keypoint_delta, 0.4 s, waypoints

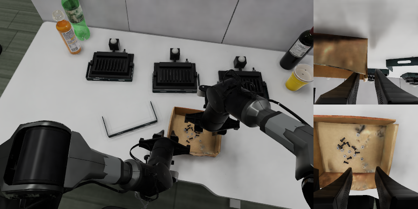R 150 619 229, 1 100 0, 98 -1 -17, 36. L 34 653 226, 18 67 72, -98 7 18, 24. Camera 705, 0 89 45, 100 0 0

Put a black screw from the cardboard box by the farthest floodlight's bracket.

R482518507484497480489500465 L500501500523501493481504501
